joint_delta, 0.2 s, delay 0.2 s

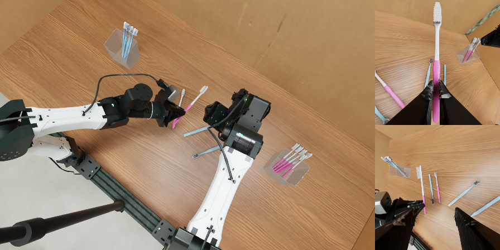R joints 12 104 99 -60 -31 11, 402 -82 247, 27 57 -77, 21 -82 -53, 54. L joints -25 86 43 14 18 -27, 360 19 171, 61 -63 -47, -38 -76 52, 11. Camera 170 -147 946, 21 15 -97, 62 -79 1

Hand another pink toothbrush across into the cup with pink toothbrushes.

R555565489558449565501 L475509520506514487489
